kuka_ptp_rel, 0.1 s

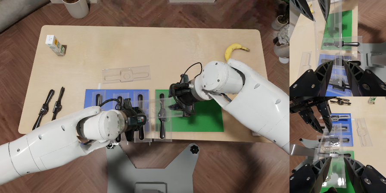R joints 16 -60 -32 -76 59 19 55, 485 -48 185, -3 46 -89, 100 7 0, 32. L joints -6 -38 23 -112 -53 38 -21, 423 71 142, 26 -40 -88, -96 -14 -23, 27. Camera 293 32 854, 29 3 -96, 7 -100 -1

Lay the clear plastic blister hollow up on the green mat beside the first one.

R: GRIP(29.0)
L: PTP_REL {A1 -0.96, A2 1.37, A3 -0.03, A4 -0.97, A5 0.01, A6 0.60, A7 -0.83}
L: GRIP(27.6)
